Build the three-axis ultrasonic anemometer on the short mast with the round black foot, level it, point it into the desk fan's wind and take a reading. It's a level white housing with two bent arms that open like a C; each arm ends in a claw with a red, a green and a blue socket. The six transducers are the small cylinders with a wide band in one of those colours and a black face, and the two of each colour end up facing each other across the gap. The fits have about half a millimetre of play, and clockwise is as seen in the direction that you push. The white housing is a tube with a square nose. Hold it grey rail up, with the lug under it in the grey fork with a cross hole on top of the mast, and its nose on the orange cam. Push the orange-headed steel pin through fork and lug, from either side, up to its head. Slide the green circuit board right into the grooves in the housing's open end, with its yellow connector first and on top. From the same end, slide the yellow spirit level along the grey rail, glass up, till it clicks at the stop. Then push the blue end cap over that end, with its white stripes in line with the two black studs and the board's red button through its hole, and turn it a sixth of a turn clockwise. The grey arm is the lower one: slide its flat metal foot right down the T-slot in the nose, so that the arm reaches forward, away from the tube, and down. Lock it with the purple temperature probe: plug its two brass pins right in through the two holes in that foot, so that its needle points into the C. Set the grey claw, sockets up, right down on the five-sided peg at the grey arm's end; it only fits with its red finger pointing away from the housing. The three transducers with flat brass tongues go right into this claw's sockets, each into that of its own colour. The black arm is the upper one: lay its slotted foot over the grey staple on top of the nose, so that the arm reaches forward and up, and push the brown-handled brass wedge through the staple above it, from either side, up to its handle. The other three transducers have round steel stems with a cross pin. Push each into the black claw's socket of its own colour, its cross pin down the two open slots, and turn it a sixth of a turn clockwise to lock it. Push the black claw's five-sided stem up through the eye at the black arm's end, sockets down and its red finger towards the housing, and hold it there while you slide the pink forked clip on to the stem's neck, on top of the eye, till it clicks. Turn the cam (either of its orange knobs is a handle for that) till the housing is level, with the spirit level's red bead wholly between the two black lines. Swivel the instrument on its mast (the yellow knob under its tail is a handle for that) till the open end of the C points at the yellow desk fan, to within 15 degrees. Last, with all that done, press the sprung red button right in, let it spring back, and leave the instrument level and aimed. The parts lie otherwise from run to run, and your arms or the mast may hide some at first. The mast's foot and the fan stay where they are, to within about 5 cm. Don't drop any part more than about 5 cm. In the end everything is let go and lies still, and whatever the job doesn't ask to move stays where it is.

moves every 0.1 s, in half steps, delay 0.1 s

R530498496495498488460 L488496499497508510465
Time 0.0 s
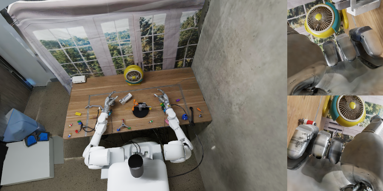C557 R529817465411491544463459417095e576790324 L432813458587484547465547581095e400789314

R559494494489496477460 L476490499495518520465
R568490494489498477460 L472486502495516520487
R570486494489498475479 L472482504495516520500
R571490490488496473491 L480486501495520524500
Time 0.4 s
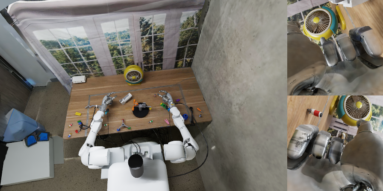C557 R537816463409506542460458419034e585785322 L428812457592495538469547582058e394785315

R564490494491498477500 L478486503497514520500
R562488494491498475500 L482486505495514522500
R565492490488496473500 L488494501492518528500
R558488496491498477500 L488490503497512522500
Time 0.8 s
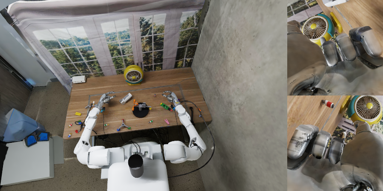C557 R549815462411524539454459421029e595777320 L425811457596511527471546584058e387779318

R560486496491498477500 L490488505497510522500
R565494490486494471500 L498500500492514528500
R554490495489496477500 L496494504495512522500
R556484499491498477500 L500492506497510524500
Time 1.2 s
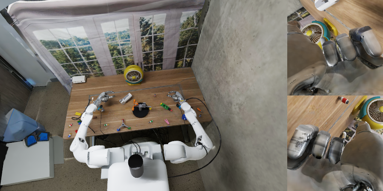C557 R561815460416542533450460423029e603768320 L423810457594528518471544585058e382773321

R560488494488496471500 L506504502494512532500
R550488499491498477500 L506500502497508522500
R548484499491496477500 L514498505499506522500
R557494491486494471500 L520514501494508532500
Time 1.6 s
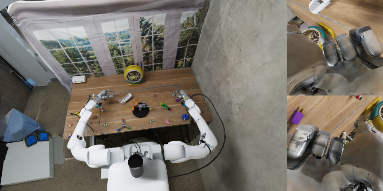C557 R571813459423557528445463425029e607759322 L423811458589544511468542585058e379768324

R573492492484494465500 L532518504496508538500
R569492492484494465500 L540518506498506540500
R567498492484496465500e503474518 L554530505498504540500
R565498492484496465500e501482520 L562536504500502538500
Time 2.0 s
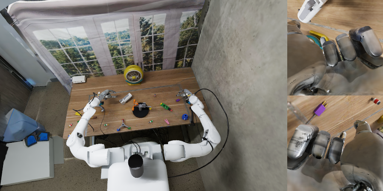C557 R585813457438576518440468426029e610750325 L428816459574567507461535585058e379765328

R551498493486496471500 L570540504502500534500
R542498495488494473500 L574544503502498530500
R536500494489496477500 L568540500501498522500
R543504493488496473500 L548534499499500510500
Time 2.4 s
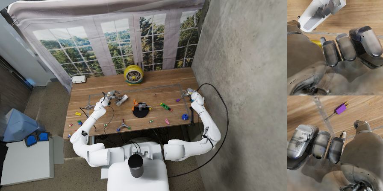C557 R595813455455589508437474427029e610747329 L438825460556583509452524584058e383767332

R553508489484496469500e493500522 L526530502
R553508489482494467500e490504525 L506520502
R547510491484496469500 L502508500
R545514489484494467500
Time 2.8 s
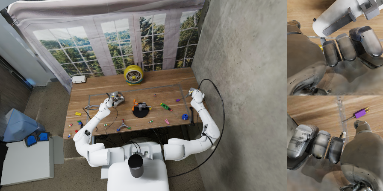C557 R606814453476597496434481428029e608746333 L443829460553584508451522584058e387769335

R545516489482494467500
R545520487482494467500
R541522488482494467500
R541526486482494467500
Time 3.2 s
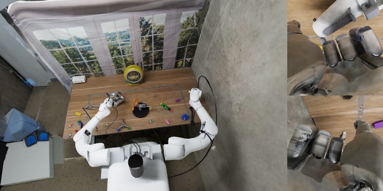C557 R617816450500599484432489427029e607746338 L443829460553584509451522584058e387769335

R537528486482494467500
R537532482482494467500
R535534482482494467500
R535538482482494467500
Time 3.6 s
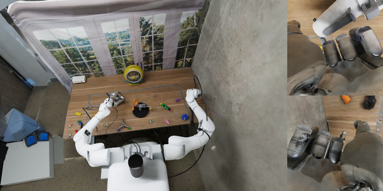C557 R626821447525593474433497426029e604748342 L443829460553584509451522584058e387769335

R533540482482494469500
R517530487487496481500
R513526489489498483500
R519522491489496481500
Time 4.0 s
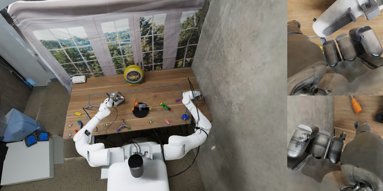C557 R632826445542584466435502424029e600751345 L443829460553584509451522584058e387769335

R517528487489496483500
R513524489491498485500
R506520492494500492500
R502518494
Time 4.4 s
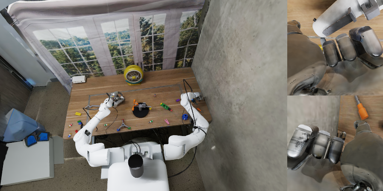C557 R635830443551577462436504423029e598753347 L443829460553584509451522584058e387769335

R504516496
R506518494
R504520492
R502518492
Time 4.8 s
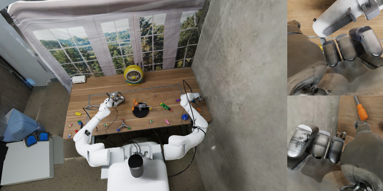C557 R636832443552577462436504423029e597754348 L443829460553584509451522584058e387769335

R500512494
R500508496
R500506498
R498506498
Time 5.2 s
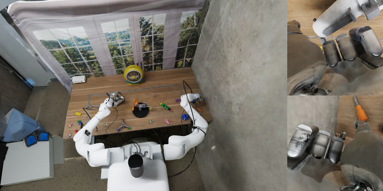C557 R637834442552577461436504423029e597755348 L443829460553584509451522584058e387769335

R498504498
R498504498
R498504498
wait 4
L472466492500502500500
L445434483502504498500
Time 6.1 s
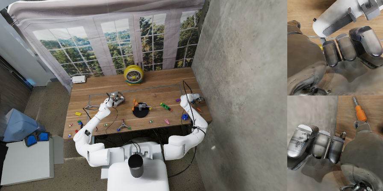C557 R637834442552576461436504423029e597755348 L443829459554584508452523585058e386768334

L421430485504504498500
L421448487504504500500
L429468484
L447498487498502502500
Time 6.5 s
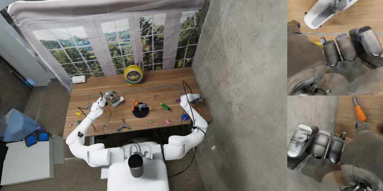C557 R636834442552576461436504423029e597755348 L430820455555584506455523586058e378763328

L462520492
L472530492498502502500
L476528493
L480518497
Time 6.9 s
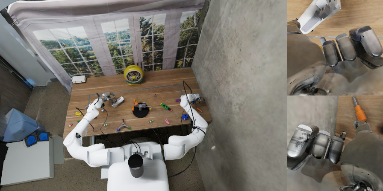C557 R636834442552576461436504423029e597755348 L424824453554584504456524586058e375761326

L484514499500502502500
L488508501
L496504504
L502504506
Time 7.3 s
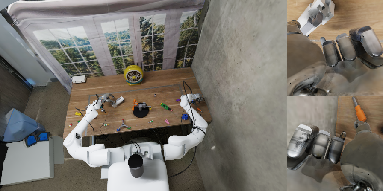C557 R636834442552576461436504423029e597755348 L421828452553585503456525586058e375762325

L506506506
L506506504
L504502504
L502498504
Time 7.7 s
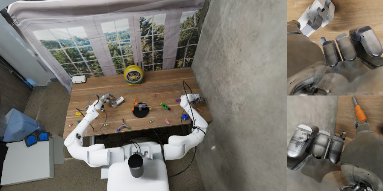C557 R636834442552576461436504423029e597755348 L422830452553585503456525586058e376763325

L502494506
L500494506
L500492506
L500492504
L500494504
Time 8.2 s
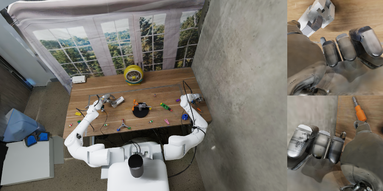C557 R636834442552576461436504423029e597755348 L422830452553585503456525587058e376763325

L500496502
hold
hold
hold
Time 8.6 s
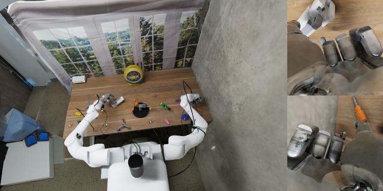C557 R636834442552576461436504423029e597755347 L422830452553585503456524587058e376763326

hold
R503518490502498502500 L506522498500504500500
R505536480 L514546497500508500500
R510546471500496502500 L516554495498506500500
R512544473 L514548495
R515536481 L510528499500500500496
